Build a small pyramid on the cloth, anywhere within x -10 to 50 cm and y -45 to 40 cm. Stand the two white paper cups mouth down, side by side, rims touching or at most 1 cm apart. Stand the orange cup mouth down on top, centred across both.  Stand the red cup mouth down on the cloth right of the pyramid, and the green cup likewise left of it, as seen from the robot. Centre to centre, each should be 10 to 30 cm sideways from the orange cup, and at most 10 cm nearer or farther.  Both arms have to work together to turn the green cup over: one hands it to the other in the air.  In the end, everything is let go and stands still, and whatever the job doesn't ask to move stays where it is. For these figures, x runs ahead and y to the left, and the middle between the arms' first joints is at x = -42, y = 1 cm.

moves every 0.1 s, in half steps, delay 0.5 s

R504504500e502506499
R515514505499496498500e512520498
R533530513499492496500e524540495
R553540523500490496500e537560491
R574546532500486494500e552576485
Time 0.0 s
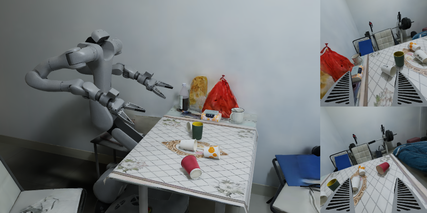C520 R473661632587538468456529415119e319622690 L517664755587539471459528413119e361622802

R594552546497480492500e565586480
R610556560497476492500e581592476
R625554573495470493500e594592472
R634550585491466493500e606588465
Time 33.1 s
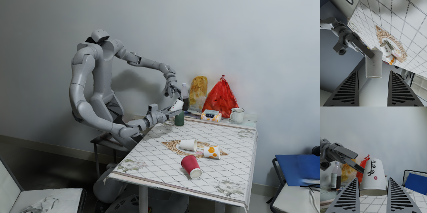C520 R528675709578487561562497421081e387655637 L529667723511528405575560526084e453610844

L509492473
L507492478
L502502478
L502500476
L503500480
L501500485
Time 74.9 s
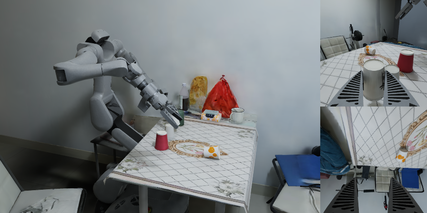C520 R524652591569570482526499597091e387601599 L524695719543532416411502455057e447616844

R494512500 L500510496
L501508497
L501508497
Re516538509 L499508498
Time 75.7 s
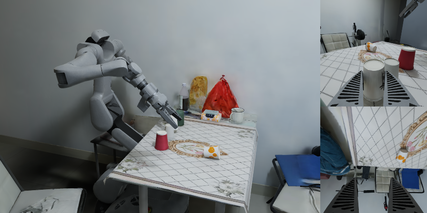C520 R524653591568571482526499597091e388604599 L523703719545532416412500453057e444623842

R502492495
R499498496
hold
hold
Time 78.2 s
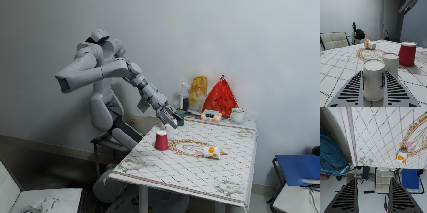C520 R523653591568571483526499597091e390610601 L522709717545531416412500453057e443629839

hold
hold
R513512512 L495492510
R524524525 L490486519
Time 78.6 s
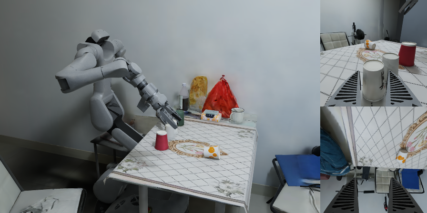C520 R523653591568571483526499597091e390610601 L522709717545531416412500453074e443628839

R535534543e548560521 L487480524
R544534550e553564527 L486480526
R545542558 L484480527
R531522538 L487488518
R531518533 L487488518
R537532537 L489478523
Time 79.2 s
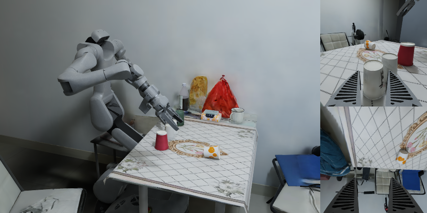C520 R526657593567572481527500596091e394614602 L521707719544531416411501454074e442626840

R544538550 L484478527
R531520533 L487488516
R532520535 L486490514
R538532539 L489482517
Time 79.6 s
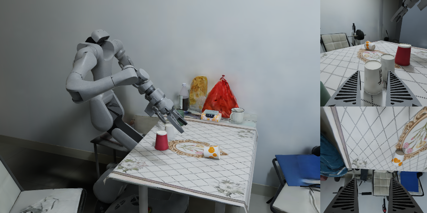C520 R533664601567572482526500597091e402624607 L518703724544531416411501454074e441620844

R545538552 L485482518
R530520534 L489490510
R530520534 L487490511e484488508
R537534537 L487480516e480482510
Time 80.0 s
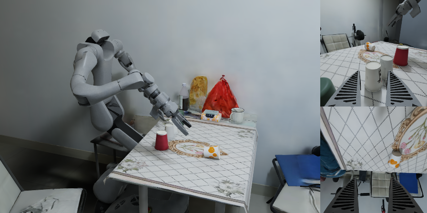C520 R540671608568571482526500597091e408630611 L516700728544531416411501454074e441615846

R544540550 L477486519
R530520536 L481494511
R530520536 L483490511
R539532541500502500500 L484478514
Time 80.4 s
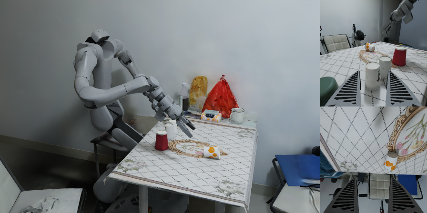C520 R545677615568571482526500597091e413634616 L514697730544531416411501454074e440611847

R544540554 L478480517
R530520536 L483490511
R530520534 L483488511
R535526536 L486480514
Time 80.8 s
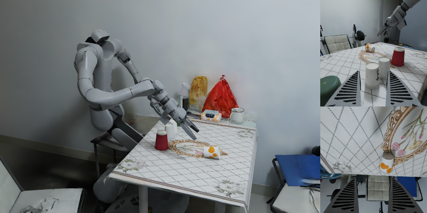C520 R552684622568571482526500596091e419638622 L511694734545531416412501453074e436607849

R535526543 L482484515
R526516531 L487490511e466498506
R520518518 L491494505e465504504
R516520509 L498496505
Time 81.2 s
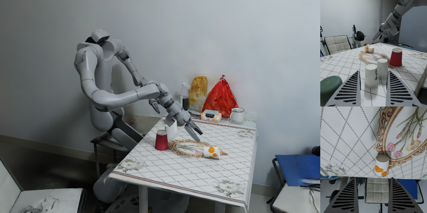C520 R558690628567572481527500596091e424640627 L509691736544532416411501454074e434603850

R515518507 L501494502
R513514506 L498496501
R511510507 L496498501e481506501
R508508505 Le477508500
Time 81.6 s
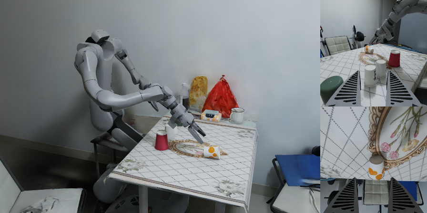C520 R563696633567572481527500596091e428641632 L505688739544531416412500453074e430601852

R508508505 L503496503
R508508505 L503496501
R509506507
R508506505 L500498500
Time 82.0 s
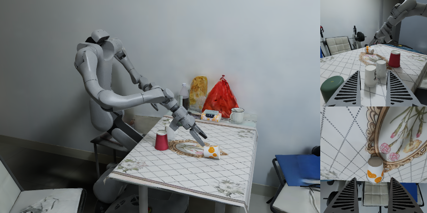C520 R565700634567572481527500596091e429642634 L505688739544531416411500454074e427601852

R507502506 Le483506500
R504500505 Le483508500
R504498505 L503498501
R504498505
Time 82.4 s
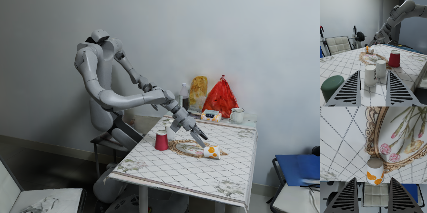C520 R566702634567572481527500596091e430642634 L505687740545531416412500453074e424602852

R504498505
R502500506
R501500504
hold
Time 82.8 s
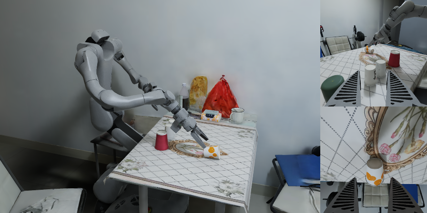C520 R567702634567572481527500596091e430642635 L505687740545531416412500453074e423603852

hold
hold
R514522497
R524542495
